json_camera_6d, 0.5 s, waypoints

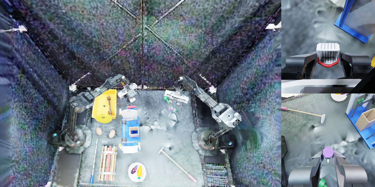R 202 103 1059, -22 86 45, -92 -33 19, 16. L -67 46 1235, 29 72 63, -81 54 -24, 41. Camera 1236, -1 -45 -89
{"right": {"position": [0.202, 0.103, 1.059], "rotation": [-0.316, 0.376, -0.871, -0.924, -0.332, 0.192], "gripper": 0.016}, "left": {"position": [-0.067, 0.046, 1.235], "rotation": [0.514, 0.433, -0.740, -0.806, 0.540, -0.244], "gripper": 0.041}}

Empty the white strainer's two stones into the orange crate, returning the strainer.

{"right": {"position": [0.202, 0.104, 1.059], "rotation": [-0.317, 0.376, -0.871, -0.924, -0.331, 0.194], "gripper": 0.000}, "left": {"position": [0.000, 0.061, 1.240], "rotation": [0.353, 0.649, -0.674, -0.914, 0.391, -0.103], "gripper": 0.034}}
